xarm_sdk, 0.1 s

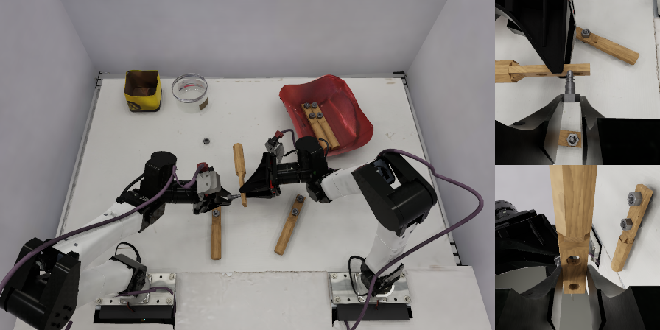R 229 17 134, 0 98 -22, 0 -22 -98, 26. L 204 70 147, 13 -94 -32, -99 -11 -7, 20. Camera -164 18 978, 49 0 -87, -1 -100 0
right.set_servo_cartesian([228.6, 17.4, 133.6, -102.5, -0.2, -0.1])
right.set_gripper_position(242)
left.set_servo_cartesian([203.6, 70.2, 147.4, -168.2, -70.8, -94.7])
left.set_gripper_position(188)

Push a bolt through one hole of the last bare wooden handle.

right.set_servo_cartesian([228.7, 17.5, 133.9, -102.4, -0.3, -0.1])
right.set_gripper_position(0)
left.set_servo_cartesian([194.0, 76.8, 128.5, -180.6, -67.8, -82.2])
left.set_gripper_position(0)
